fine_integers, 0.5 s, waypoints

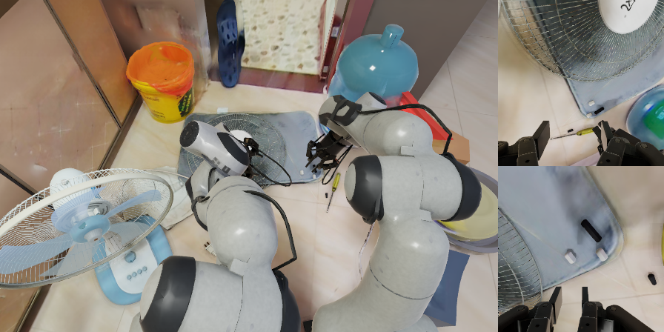R 565 -299 91, -9 44 -89, -69 -68 -26, 26. L 538 -81 205, 18 -53 -83, 84 -35 41, 61. Camera 19 33 1080, 51 -8 -86, -16 -99 0
56543,-29853,9081,-25407,9863,3571,2621,53772,-8094,20522,21914,13064,-1638,6076

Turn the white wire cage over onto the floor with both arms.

62583,-27132,8266,-25303,11446,2681,2626,68247,3589,15152,24473,11195,-2975,6049
